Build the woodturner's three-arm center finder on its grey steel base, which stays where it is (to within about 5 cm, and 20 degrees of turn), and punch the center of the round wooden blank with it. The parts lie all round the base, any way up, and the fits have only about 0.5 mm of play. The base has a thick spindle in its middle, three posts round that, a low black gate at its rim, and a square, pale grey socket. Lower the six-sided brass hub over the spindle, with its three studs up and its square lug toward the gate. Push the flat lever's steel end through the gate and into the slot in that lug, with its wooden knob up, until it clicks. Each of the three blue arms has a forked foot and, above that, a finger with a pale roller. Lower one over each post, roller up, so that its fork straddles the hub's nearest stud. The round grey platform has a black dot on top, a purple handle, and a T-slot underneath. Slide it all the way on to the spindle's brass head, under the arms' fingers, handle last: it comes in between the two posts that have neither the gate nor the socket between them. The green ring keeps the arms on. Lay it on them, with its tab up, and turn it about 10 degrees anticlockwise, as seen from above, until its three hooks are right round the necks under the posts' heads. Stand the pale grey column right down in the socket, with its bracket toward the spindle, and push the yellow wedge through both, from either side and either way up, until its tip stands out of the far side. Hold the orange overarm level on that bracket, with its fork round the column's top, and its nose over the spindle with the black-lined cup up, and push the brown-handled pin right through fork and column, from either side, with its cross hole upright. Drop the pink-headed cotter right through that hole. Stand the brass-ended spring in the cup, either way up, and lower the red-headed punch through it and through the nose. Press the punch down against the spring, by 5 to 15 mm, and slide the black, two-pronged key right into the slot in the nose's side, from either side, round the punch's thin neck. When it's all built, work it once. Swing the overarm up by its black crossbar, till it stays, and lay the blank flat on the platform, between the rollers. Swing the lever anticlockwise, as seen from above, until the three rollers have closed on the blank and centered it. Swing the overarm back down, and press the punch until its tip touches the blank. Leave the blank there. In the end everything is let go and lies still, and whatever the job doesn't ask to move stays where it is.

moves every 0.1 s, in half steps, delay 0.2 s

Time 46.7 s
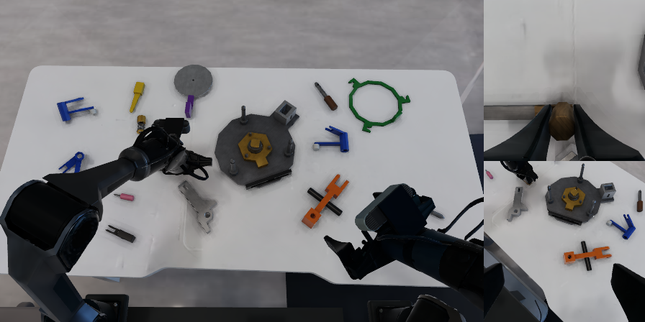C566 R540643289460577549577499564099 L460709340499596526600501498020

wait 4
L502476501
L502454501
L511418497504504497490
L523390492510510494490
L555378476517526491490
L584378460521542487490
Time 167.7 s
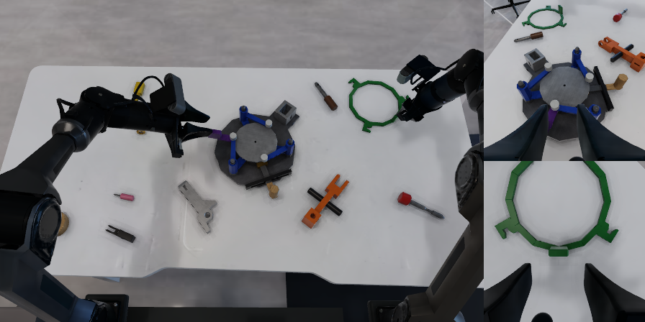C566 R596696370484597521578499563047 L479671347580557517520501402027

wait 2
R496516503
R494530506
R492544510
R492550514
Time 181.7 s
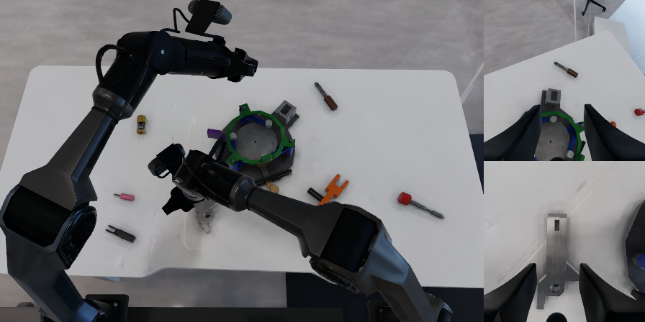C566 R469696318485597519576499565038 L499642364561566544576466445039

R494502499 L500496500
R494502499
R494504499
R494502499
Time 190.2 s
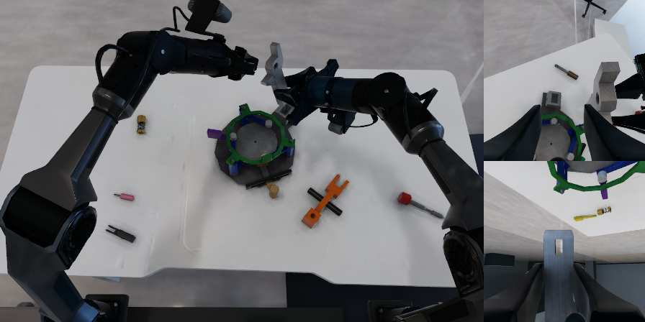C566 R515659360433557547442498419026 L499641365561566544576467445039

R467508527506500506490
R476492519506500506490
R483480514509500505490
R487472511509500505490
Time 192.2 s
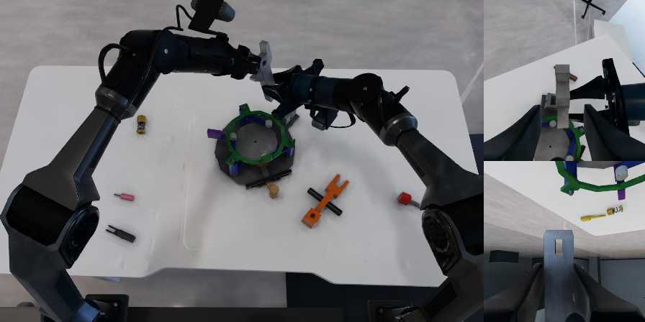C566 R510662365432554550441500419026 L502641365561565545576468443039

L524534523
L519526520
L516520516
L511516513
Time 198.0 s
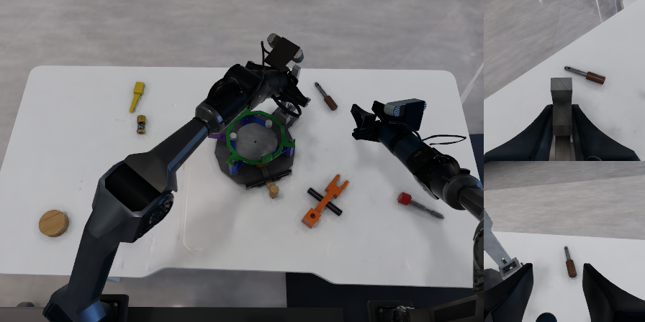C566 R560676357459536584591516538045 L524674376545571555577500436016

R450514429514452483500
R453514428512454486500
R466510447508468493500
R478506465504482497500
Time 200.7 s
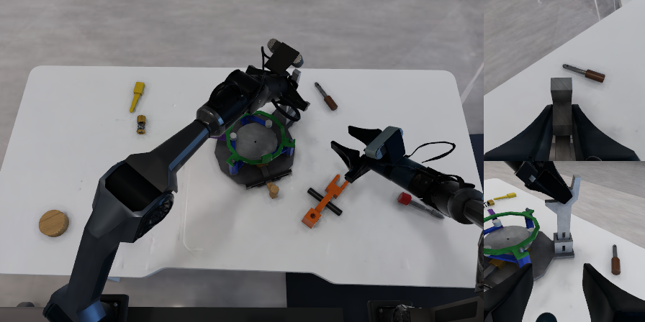C566 R549679343436535569573500568045 L525677376546570555577500436016

L496518503
L496522503
L496526503
L496524503
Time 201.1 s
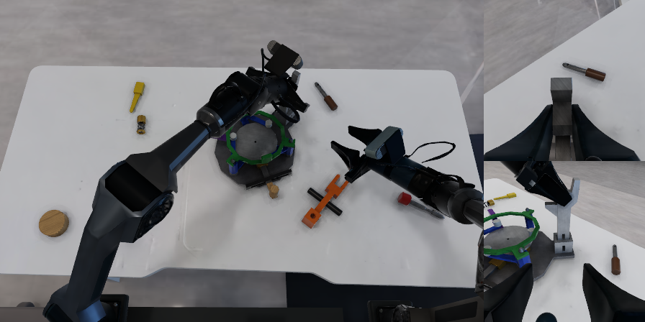C566 R549679343436535569573500568045 L525679376546570555577500436016

L496522503
L496518503
L496516503
L496516503
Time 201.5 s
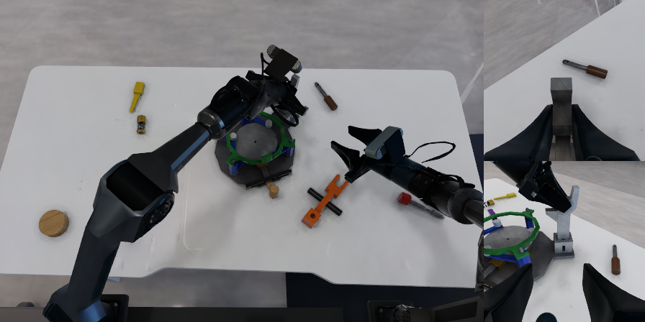C566 R549679343436535569573500568045 L525682376546570555577500436016

L496516503
L496512503
L496510503
L496506503
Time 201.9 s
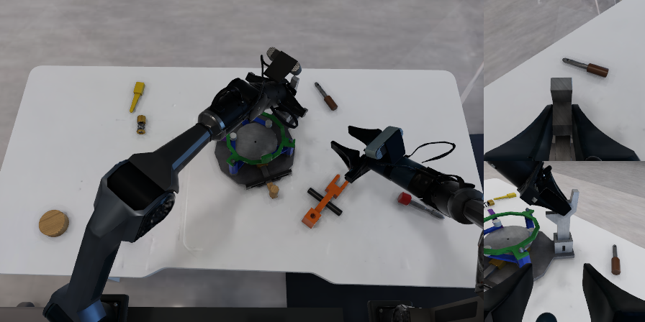C566 R549679343436535569573500568045 L525683376546570554577500436016

L496506503
L496506503
L496506503
L497506501
L497504501
L497504501
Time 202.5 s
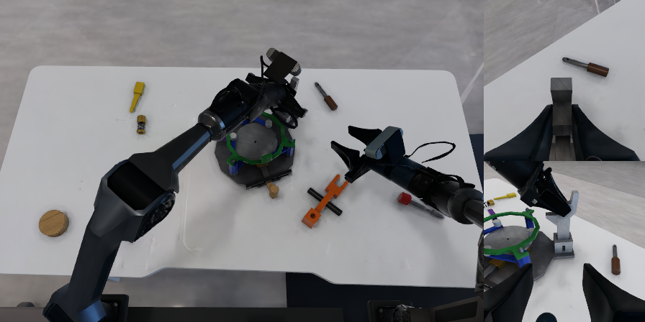C566 R549679343436535569573500568045 L524684376546570554576499436016

L497504501
hold
hold
R496482500500498509492 L500500500499500502516
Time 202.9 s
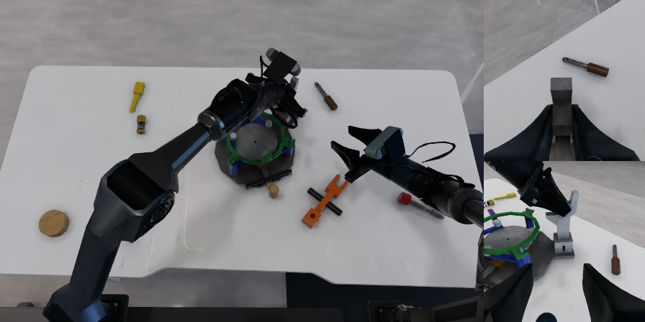C566 R549679343436535569573500568045 L524684376546570554577499436016

R490464501500496516492 L500498500500500500516
R480436498498490524495 L500498500500500500512
R473416499497486530500
R468412496496482532500 L491496491
R465416492492482530500 L486490483
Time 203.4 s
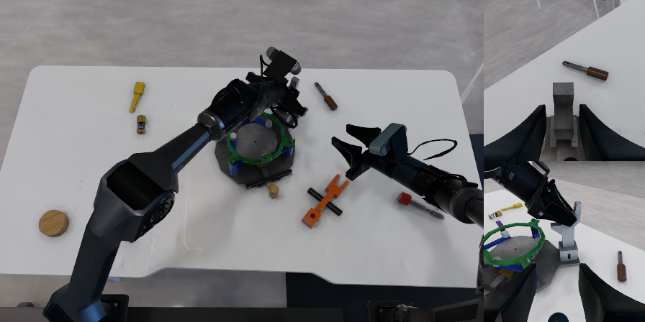C566 R547671343431528566570508570037 L525683377547568556577499436031

R461446504494486519500 L474472469
R459472516496492511500 L465452460
R461492522 L436456476494496506500
R469504524 L411468496492492510500
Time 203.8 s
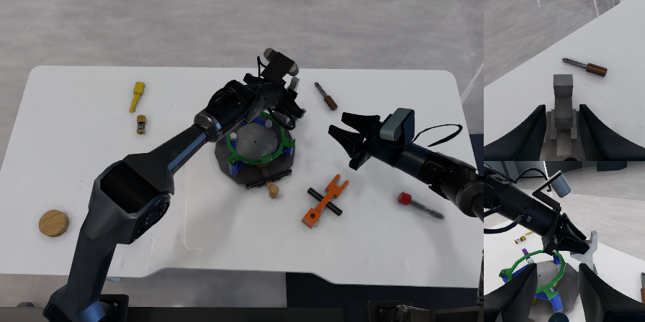C566 R541661343423520560563519575037 L522680373547569555577499436031

R484508521 L377500523484484516500
R493508517 L354526540479480521500
R499506513 L343540543474478522500
R500506512 L343542539474478522500
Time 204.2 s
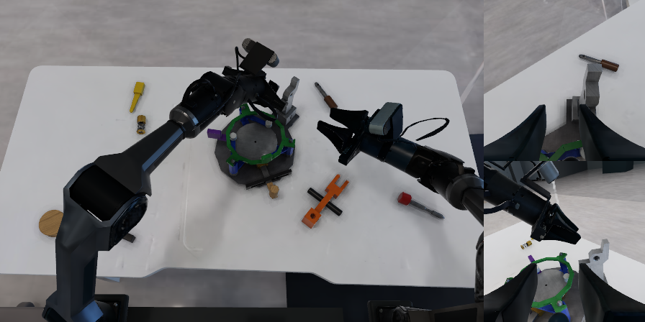C566 R537661345421519559562521576037 L506675377540572556581500442031

R500506512 L344542530473478519500
R500506509 L346542526471478518500
R501504507 L343544518470478517500
R500502504 L343544511469478515500
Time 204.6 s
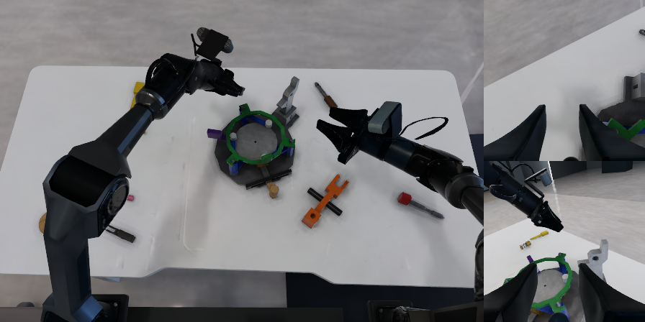C566 R537661346422519559562521575037 L480681385525582552588502453031

L342542499469478515500
L342540492468478512500
L351536484467480509500
L360534477468482508500
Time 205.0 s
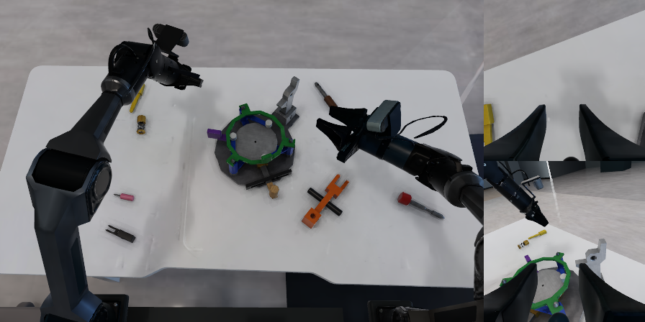C566 R537662346422520560563520575037 L453686388513589543594503466031

L379532471470484504500
L392530468473486503500
L420532471476490503500
L438536475478492502500
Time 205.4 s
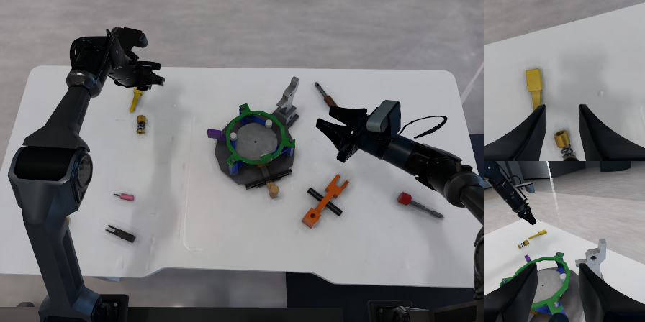C566 R537662346422520560563520575037 L431690386506594533597502476031

L469538483484496500500
L488540489488498500500
L500528488491502500500
L501518489493502501500
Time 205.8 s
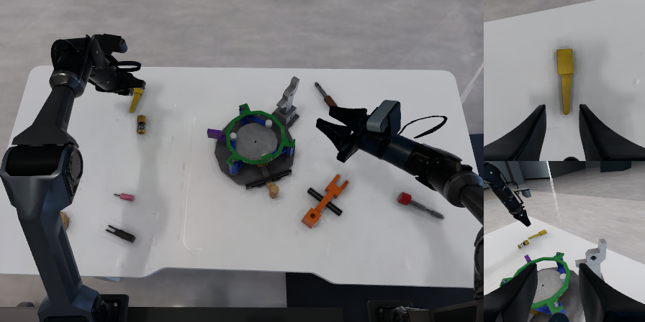C566 R537662346422520560563520575037 L423695385504596528598501481031

L503512486491502500500
L503510486491500500500
L503510486491500500500
L503510486491502500500
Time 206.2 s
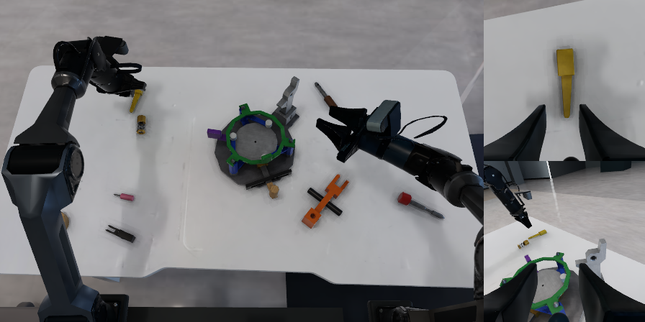C566 R537662346422520560563520575037 L423696386504596529598501480031

L501508487493502501500
L501504489
L501502494
hold
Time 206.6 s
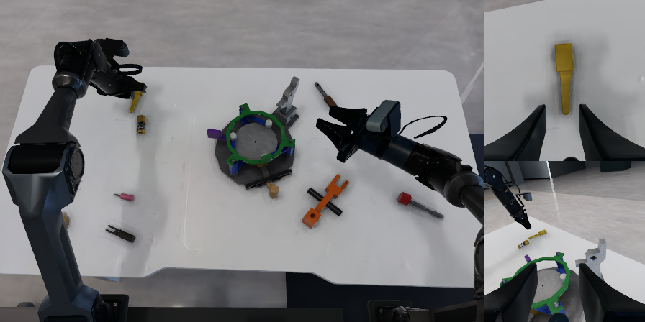C566 R537662346422520560563520575037 L423698384505596526598501480031

hold
hold
hold
hold
hold
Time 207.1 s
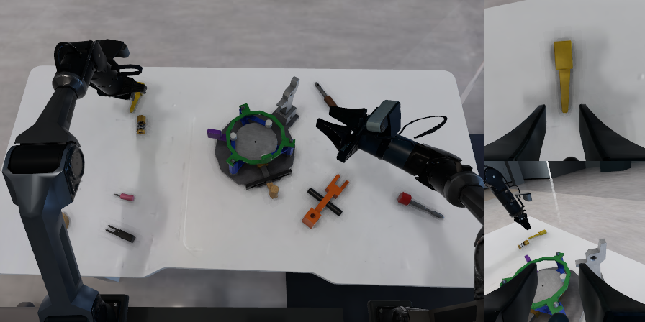C566 R537662346422520560563520575037 L423698384505597525598501480031

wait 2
L504512505500500500507
L507528508499500502507
L507542513
L504552518
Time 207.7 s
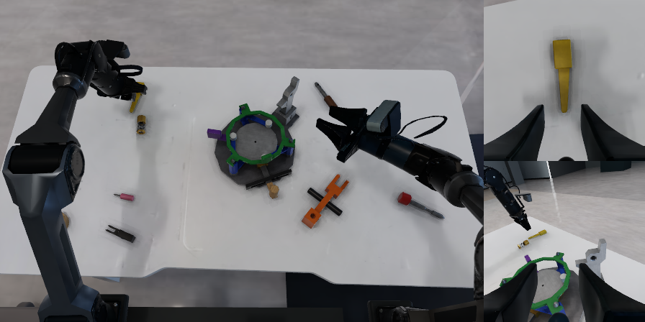C566 R537662346422520560563520575037 L424699383505597525598500479037

L500548521
L499542522
L498530520
L498522520
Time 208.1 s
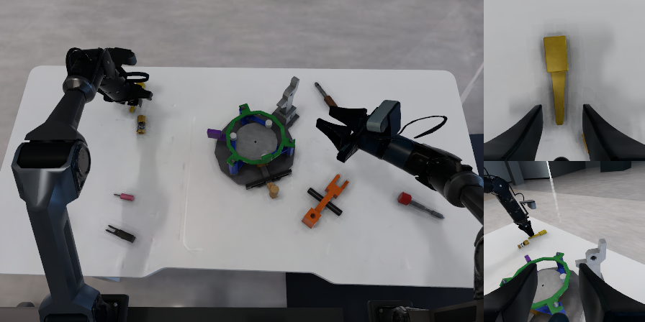C566 R537662346422520560563520575037 L424708384505597522598500479037

L499514518
L498510515
L499504513
L498500512
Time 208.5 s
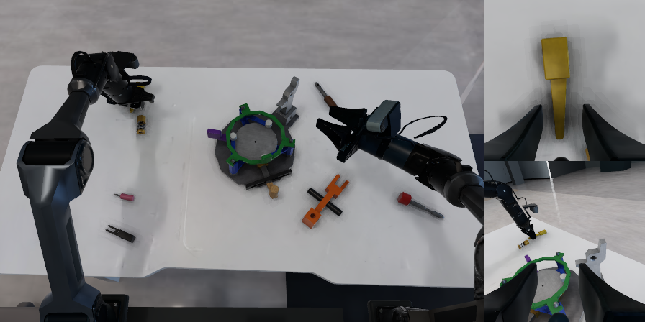C566 R537662346422520560563520575037 L425711385505597523598500479037

L499500511
L499500511
L499500511
L498500508
L499500506
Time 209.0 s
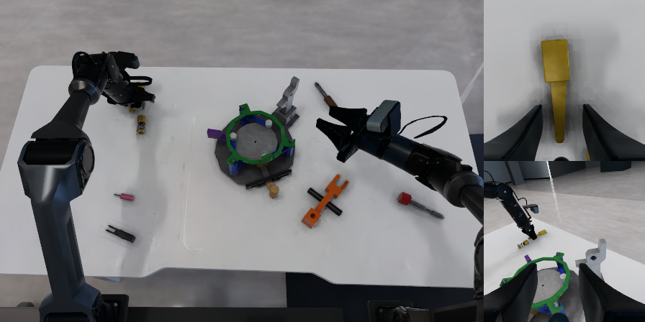C566 R537662346422520560563520575037 L425711386504597524598501479037

hold
hold
hold
hold
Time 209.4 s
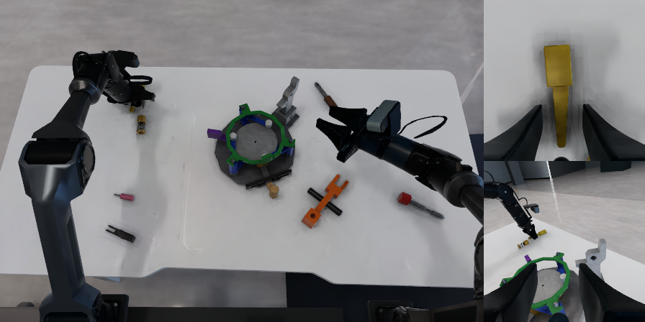C566 R537662346422520560563520575037 L424711387504597524598501480037

L500500500501500498463
L500500500501500498463
L498500499500500500478
L499500497498500499489
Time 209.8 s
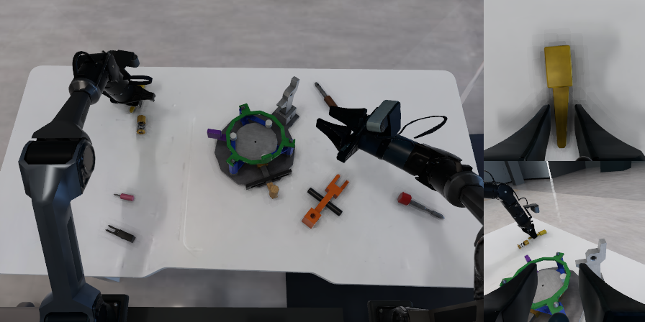C566 R537662346422520560563520575037 L424711387504597525598501480012

L499500497498500499489
L499500497498500499489
hold
hold
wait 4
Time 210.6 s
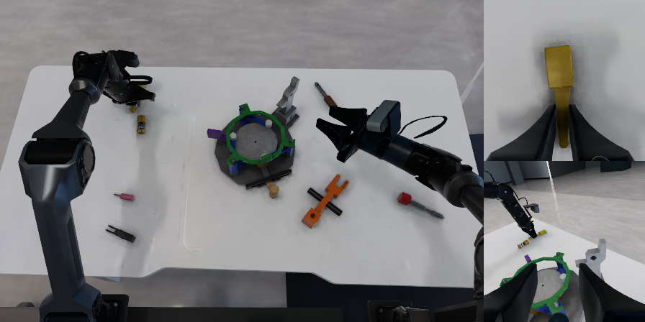C566 R537662346422520560563520575037 L425711387504597525598501480012

hold
hold
L500478500
L500454500
L512440511510514508490
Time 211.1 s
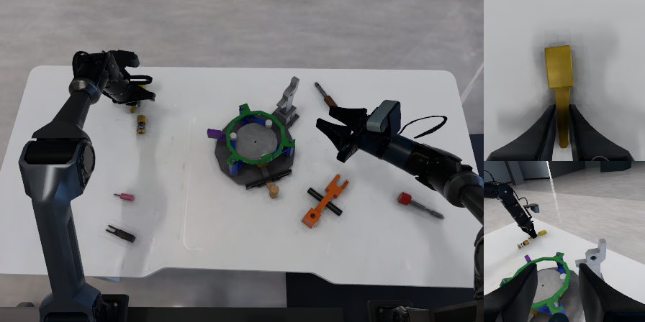C566 R537662346422520560563520575037 L425711387505597524598500480012

L522428522521526516490
L542430535535546528490
L563436544543560538490
L580442545546568541490
